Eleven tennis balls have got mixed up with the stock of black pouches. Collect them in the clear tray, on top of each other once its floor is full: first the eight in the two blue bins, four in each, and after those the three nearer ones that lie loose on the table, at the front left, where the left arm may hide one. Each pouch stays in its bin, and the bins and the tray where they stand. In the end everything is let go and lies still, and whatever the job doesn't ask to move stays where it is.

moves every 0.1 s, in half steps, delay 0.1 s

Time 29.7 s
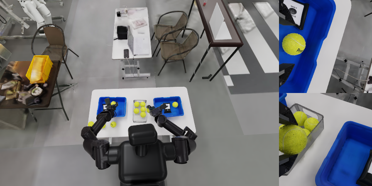C563 R520864388475589538548546425062e592793301 L421880412489575566595488530081e409785299

R389530486481466529490 L497558522
R386548488481464531490 L497556522
R409580490484474522490 L495542517
R430598497490484513490 L494532511
R454596495493492505490 L493514507500498500467
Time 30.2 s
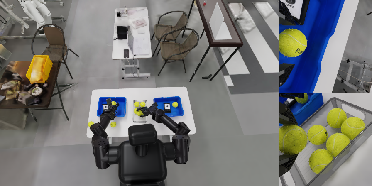C563 R493878383446583514556548432062e580792311 L422892417489575566595488529081e424788309

R476582498e421498524 L494500501500500500467
R491560503 L494496499500500500474
R494544501 L496500497500500500487
R499518506500500500514 L501502496500500500487
R500504502500500498513 L498502498500498500487
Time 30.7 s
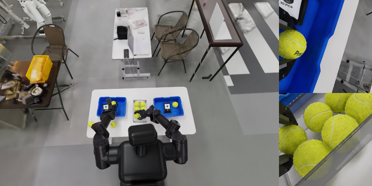C563 R488895382445583511557547432062e564792317 L421893418489574566595488529062e427787311

R499498504502500500511
R500500500500500500505
R504502499
R504502499
hold
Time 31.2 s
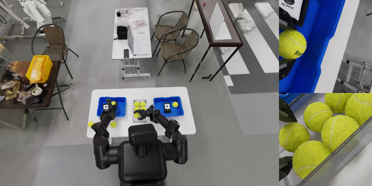C563 R488895382445583511557547433074e563791318 L421893417489574566595488530062e427787310

hold
hold
hold
hold
R507478497 L500490498
R515458492 L500480498
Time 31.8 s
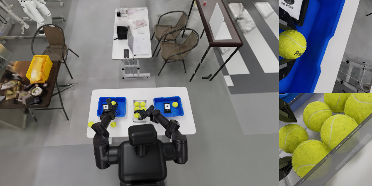C563 R488894382446583511557546433074e565791317 L421893418489574566595488530062e426787310

R536428491504502499500 L501468494
R554408488505504495500 L504460490
R580402494510506489508 L519452485499498496490
R599408501512508486508 L529448480498496489490
R619434513513510482506 L547448473495490483490
